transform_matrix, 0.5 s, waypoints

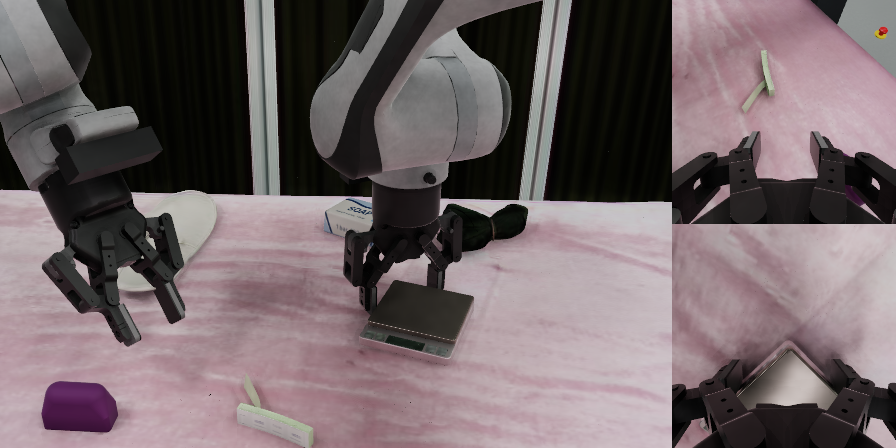R 610 -41 11, -1 -1 -100, 52 -85 0, 77. L 429 194 85, -37 -51 -78, -86 51 7, 45. Camera -133 -56 485, 88 11 -46, 13 -99 0
right matrix: 0.854 0.521 -0.010 0.610 0.521 -0.854 -0.009 -0.041 -0.014 0.003 -1.000 0.011; gripper: 0.077
left matrix: -0.358 -0.859 -0.366 0.429 -0.695 0.506 -0.510 0.194 0.624 0.072 -0.778 0.085; gripper: 0.045

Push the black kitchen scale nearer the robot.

right matrix: 0.848 0.530 0.001 0.535 0.530 -0.848 -0.005 -0.071 -0.002 0.005 -1.000 0.012; gripper: 0.078
left matrix: -0.555 -0.614 -0.561 0.470 -0.540 0.779 -0.319 0.137 0.633 0.126 -0.764 0.080
